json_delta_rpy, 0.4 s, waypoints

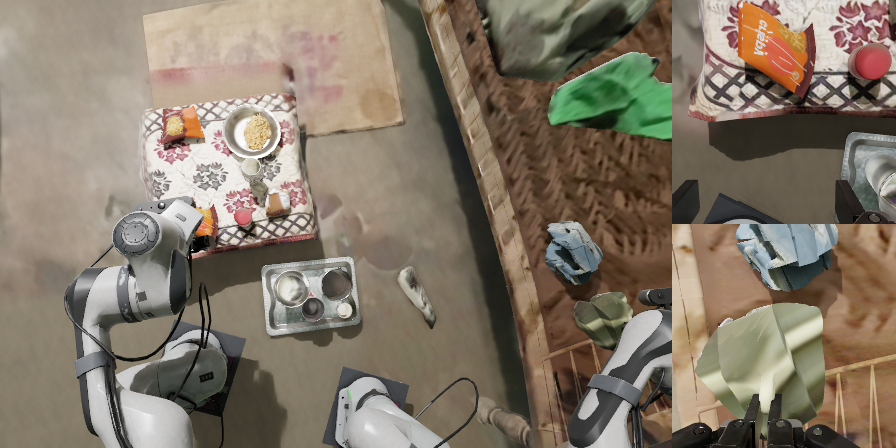R 406 -656 621, 8 -25 -96, 35 -90 26, 9. L 287 345 401, -1 0 -100, 48 -88 0, 88. Camera 289 115 1386, 17 -10 -98, 28 -95 15

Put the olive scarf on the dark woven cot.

{"right": {"position": {"x": 91.5, "y": -111.2, "z": -73.9}, "rotation": {"roll": -4.2, "pitch": -2.0, "yaw": 12.1}, "grip": 0.00}, "left": {"position": {"x": 0.0, "y": 0.1, "z": 0.0}, "rotation": {"roll": 0.0, "pitch": 0.1, "yaw": 0.0}}}
